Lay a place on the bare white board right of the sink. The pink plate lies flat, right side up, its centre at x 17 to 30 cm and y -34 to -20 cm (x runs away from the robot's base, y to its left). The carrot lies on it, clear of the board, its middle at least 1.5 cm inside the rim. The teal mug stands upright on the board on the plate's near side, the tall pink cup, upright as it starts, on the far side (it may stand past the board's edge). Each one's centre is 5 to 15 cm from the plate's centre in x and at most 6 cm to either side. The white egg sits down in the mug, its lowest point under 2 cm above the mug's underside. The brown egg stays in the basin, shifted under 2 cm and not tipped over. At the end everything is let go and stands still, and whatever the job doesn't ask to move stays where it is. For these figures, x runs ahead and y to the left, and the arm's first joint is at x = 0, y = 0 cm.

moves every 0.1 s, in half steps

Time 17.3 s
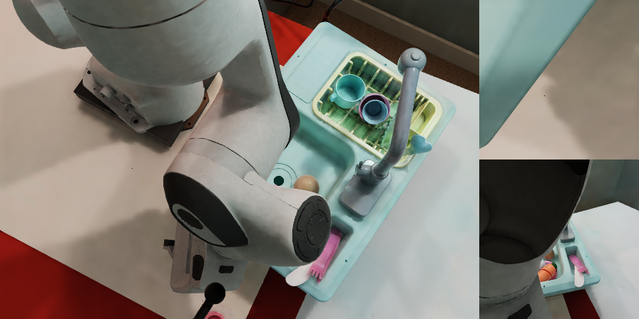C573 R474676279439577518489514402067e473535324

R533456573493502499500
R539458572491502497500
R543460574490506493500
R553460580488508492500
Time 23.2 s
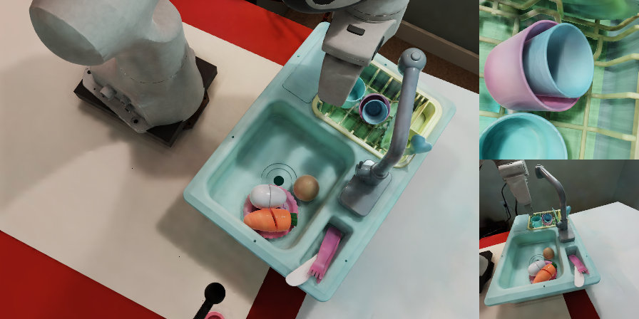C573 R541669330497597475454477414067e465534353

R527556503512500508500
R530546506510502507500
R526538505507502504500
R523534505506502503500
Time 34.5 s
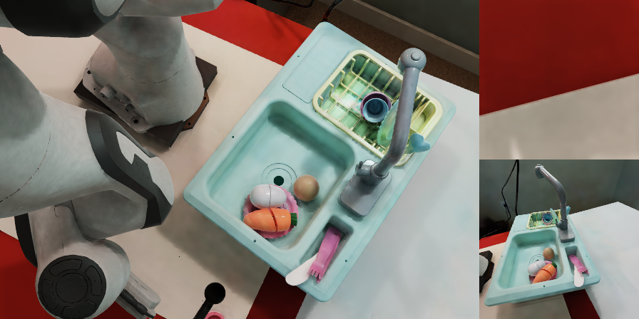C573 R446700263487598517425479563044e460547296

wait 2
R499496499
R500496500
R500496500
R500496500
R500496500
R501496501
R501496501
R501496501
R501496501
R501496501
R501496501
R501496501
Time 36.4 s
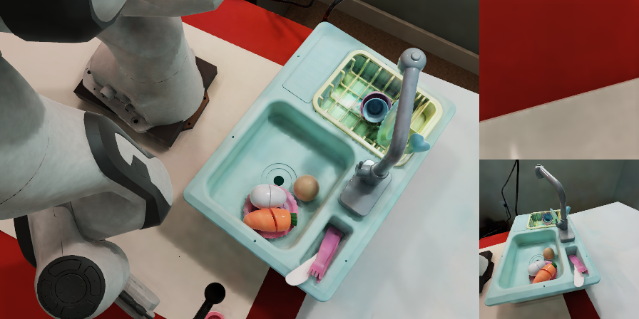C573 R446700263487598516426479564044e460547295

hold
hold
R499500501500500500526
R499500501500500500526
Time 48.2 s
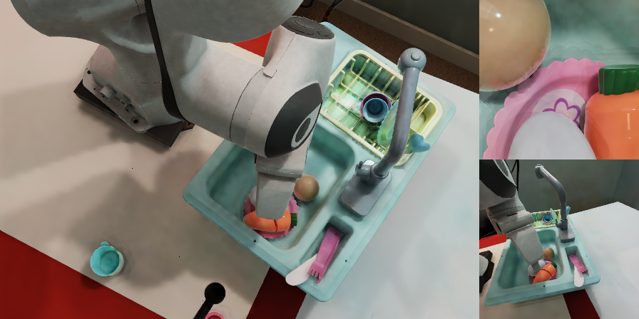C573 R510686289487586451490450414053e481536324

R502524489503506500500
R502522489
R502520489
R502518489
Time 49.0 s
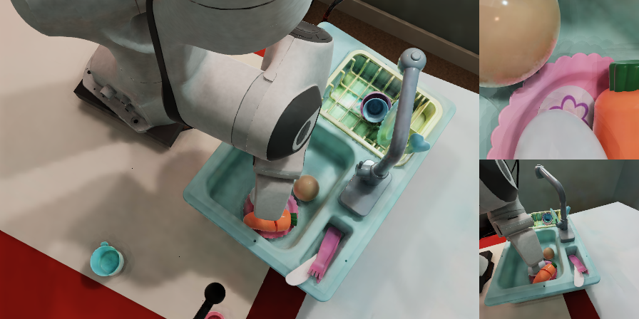C573 R510687290486586452490450414053e482537322

R504514487
R504514487
R504514490
R503512494
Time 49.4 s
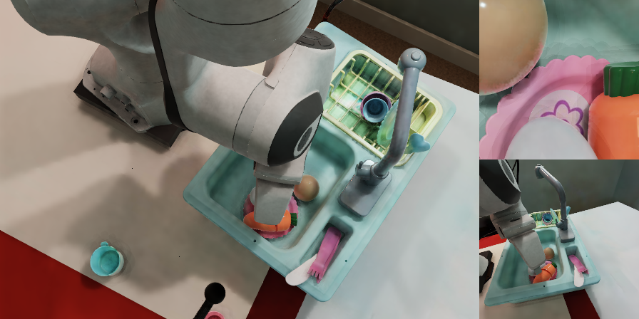C573 R510689288486587452488450414053e483537320

R501508499
R501504501
hold
hold
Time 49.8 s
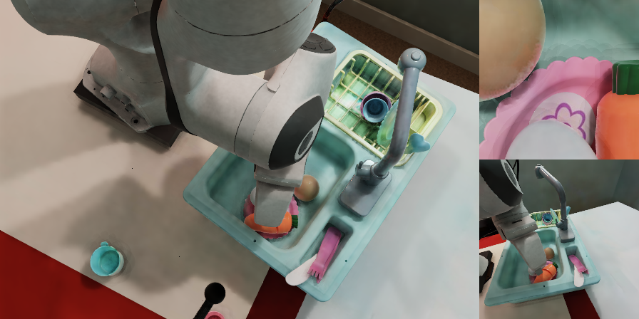C573 R510689288486587453487451414053e483538318

R500502503500498500495
R500502503500498500495
R501500501500500500495
R499500501500500500495
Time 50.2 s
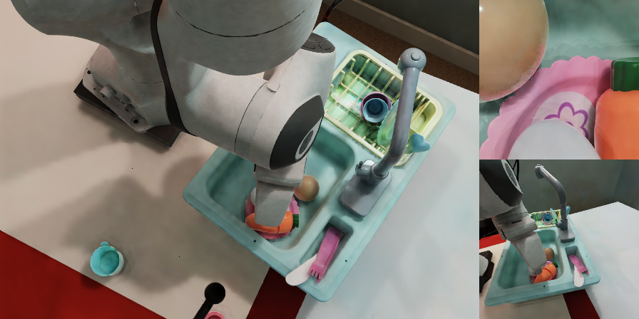C573 R510689288486587452488451414044e483538318

R499500501500500500495
R499500501500500500495
R499500501501500501495
R499500501501500501495
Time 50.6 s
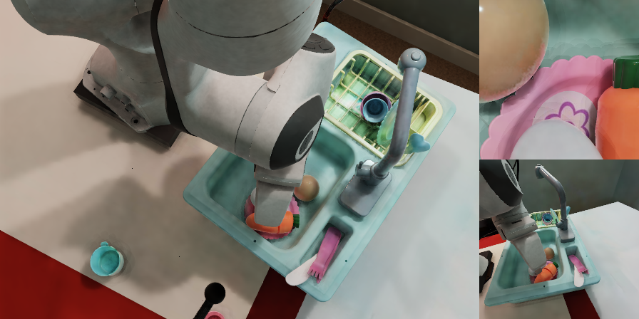C573 R510689288486587452488451414040e483538318

R499500501501500501495
R499500501500500500508
hold
hold
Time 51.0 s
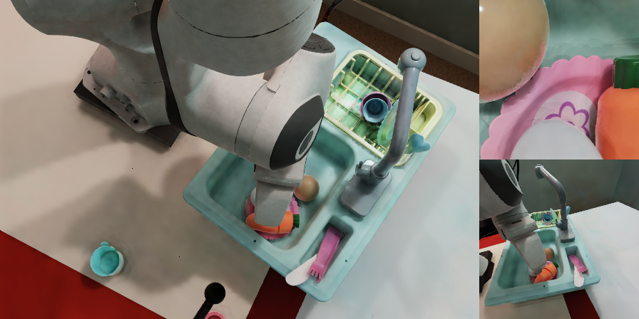C573 R510689288486587452488451414040e483538318

hold
R501488501
R504478501
R510462498501498501500
R517444494504498501500
R524436487513494501500
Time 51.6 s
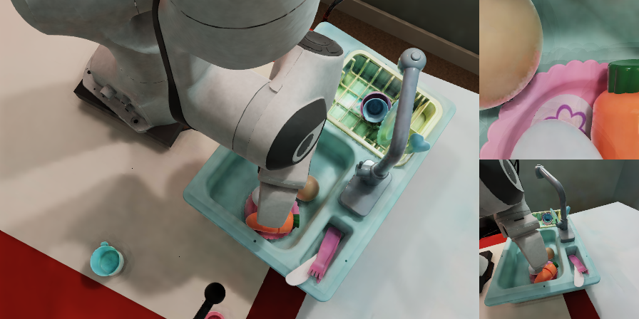C573 R511688288484588456487453412040e482537320

R525432479517492499500
R520440475520490499500
R515450475523488499500
R511460480524488498500
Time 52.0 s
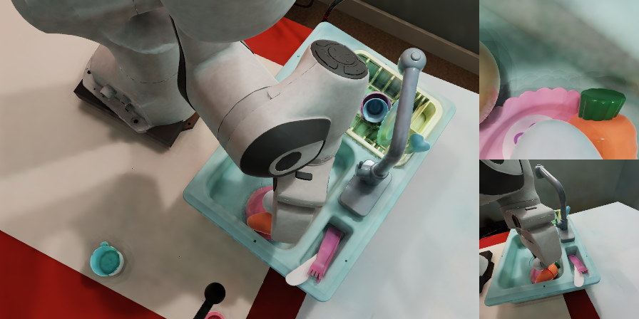C573 R515682284483592466490464407040e479535326

R508468483524488498500
R505472486521488495500
R505472489520488494500
R504474490518488492500
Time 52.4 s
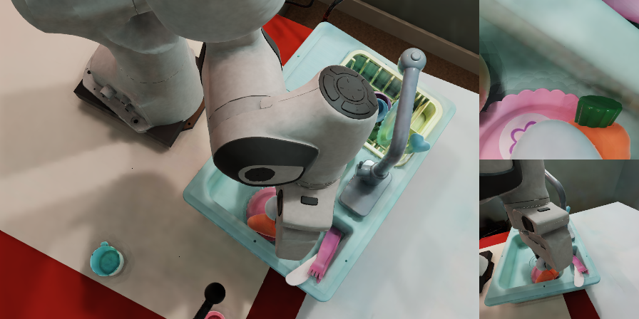C573 R515680282483596477492475403040e478535327

R504472490517488494500
R503472491515486492500
R501472493514486491500
R498470496514486491500
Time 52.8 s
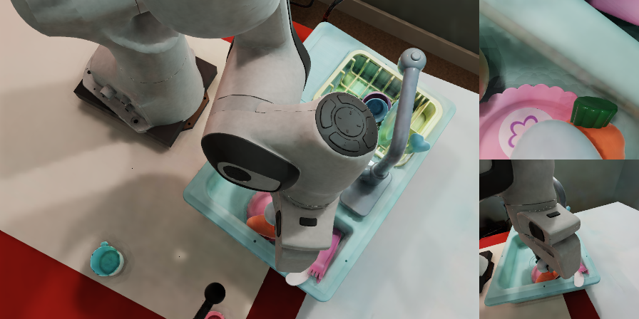C573 R515679280485598489496488401040e477535328

R496468496514486488500
R492466500514486488500
R486462503515486487500
R478458506518484484500
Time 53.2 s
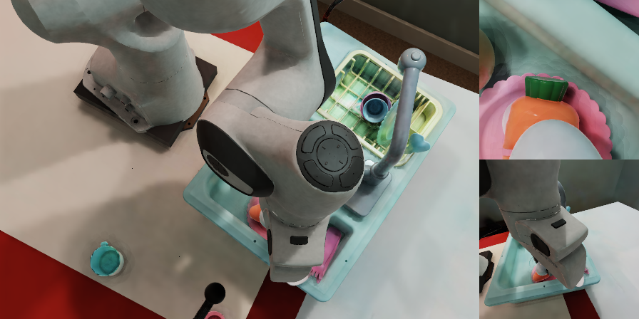C573 R513678278490599499499499400040e475534329

R469454509519482480500
R456448511522480471500
R445444514523478464500
R436446519523476458500
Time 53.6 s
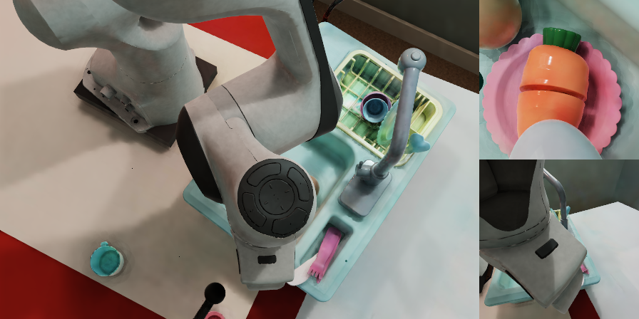C573 R506675278497599511505511401040e470533332

R431448521523476453500
R430456519520476447500
R433464516519476444500
R435474510517478441500
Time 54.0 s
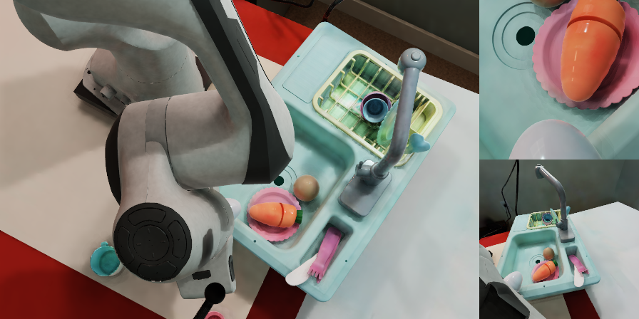C573 R490671279517595527519524405040e458533337

R435482502517478441500
R436490489514478442500
R436496478512478443500
R433508470511478444500
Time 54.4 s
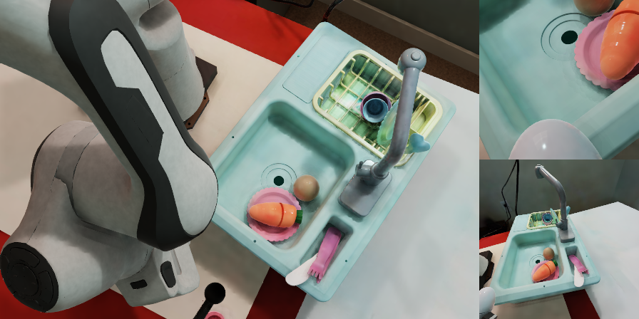C573 R478670279540584538534525409040e455534333

R431516465511478447500
R432524461511478450500
R434530457511478453500
R433536454510476454500
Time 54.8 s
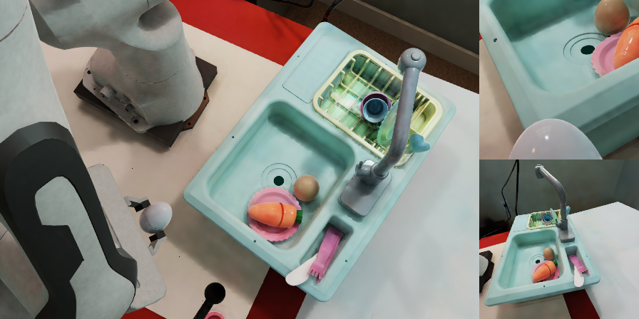C573 R467672276556569546546521414040e464538314

R432540453510476452500
R433544451510476449500
R435546450510478446500
R436552445511480444500e493646332
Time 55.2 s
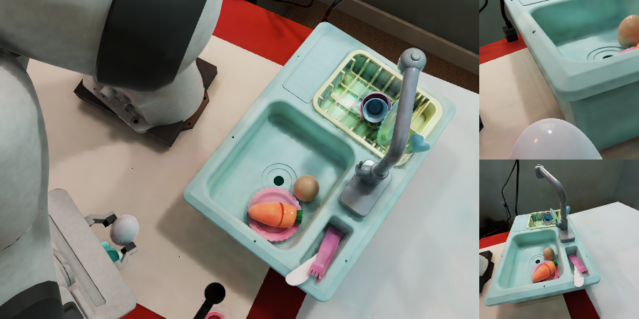C573 R456677272565551556558515420040e471551290

R443552444510482446500e474646355
R460542449504486457500
R472540451502486463500
R480534454499488469500
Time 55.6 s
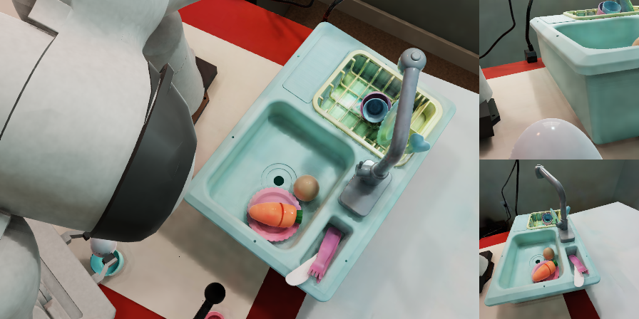C573 R448683269570535562564509423040e467567274

R489522456496490475500
R492518462497492480500
R496514466495492485500
R500512470494494486500
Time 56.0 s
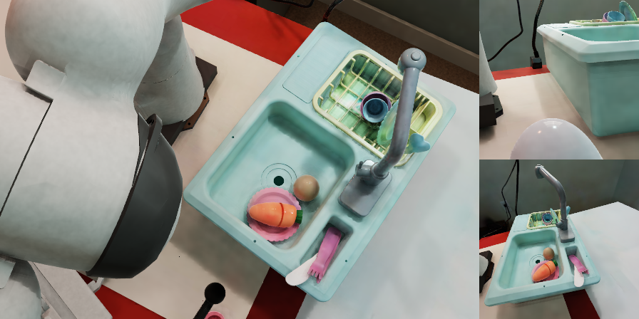C573 R445688267571528565566505425040e463576269

R505510474493494490500e483512495
R506508476494496492500e483506498
R508502477493496493500
R505500477493496496500
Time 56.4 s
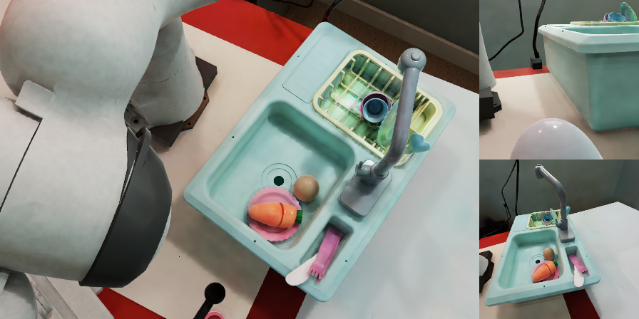C573 R445692266572525565567503425040e461580267

R504500479491496497500
R506500479491496497500
R506498479491496497500
R506498479491496497500
